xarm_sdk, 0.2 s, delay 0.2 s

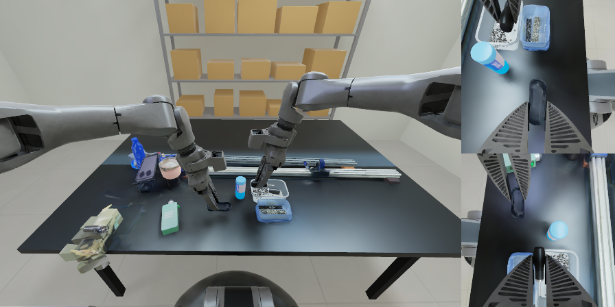R 410 -81 115, -2 26 -97, 100 3 -1, 22. L 347 81 71, 0 -30 -95, -100 -4 1, 31. Base. Camera -120 26 596, 84 0 -55, 0 -100 0
right.set_servo_cartesian([409.8, -81.5, 115.4, -179.4, -14.9, 91.6])
right.set_gripper_position(157)
left.set_servo_cartesian([346.5, 81.2, 71.3, 179.1, -17.3, -87.2])
left.set_gripper_position(220)
base.move(0.0, 0.0, 0.0)

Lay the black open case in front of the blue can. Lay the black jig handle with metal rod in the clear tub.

right.set_servo_cartesian([446.6, -105.3, 80.4, -180.6, -15.1, 88.2])
right.set_gripper_position(0)
left.set_servo_cartesian([360.7, 1.8, 57.8, 180.5, -19.9, -103.4])
left.set_gripper_position(0)
base.move(-0.2, 0.2, 0.0)
